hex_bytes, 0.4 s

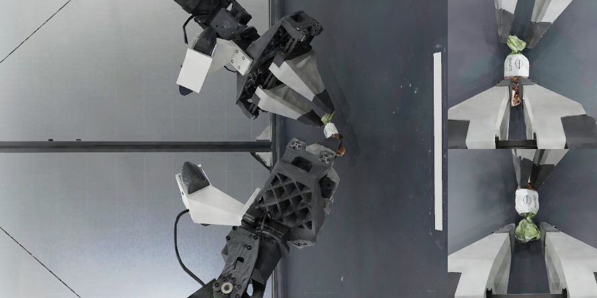R -479 202 7, 43 58 -69, -73 -23 -64, 20. L -440 202 -42, -43 64 64, 72 -17 67, 5. Camera 232, -98 17 -8, 17 99 0

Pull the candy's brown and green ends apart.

7DB80D7D1800800800CA77EA8007E47E6807800FD4
